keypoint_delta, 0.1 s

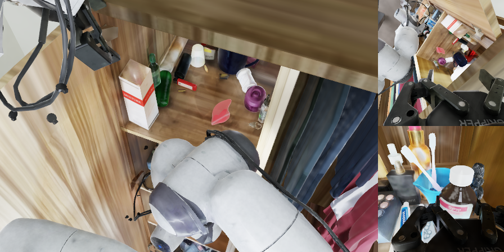R 77 1138 578, 45 36 82, 87 1 -49, 62. L -123 367 425, 27 88 40, -28 -32 91, 88. Camera 835, 0 82 57, 100 0 0

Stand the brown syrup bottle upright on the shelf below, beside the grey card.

R502516497482495511514493497 L500500500499499504501501496
